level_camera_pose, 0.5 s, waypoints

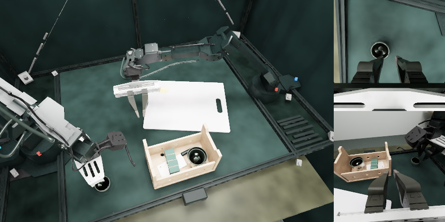R -83 550 396, 18 32 -93, -98 0 -20, 13. L -217 628 230, 1 100 0, -51 0 86, 27. Camera 705, 0 81 59, 100 -1 0
R479637349518532407402500480013 L446657307501600500449500586027

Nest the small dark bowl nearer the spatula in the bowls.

R479638349519532407402500480013 L446669307501600500449500586027
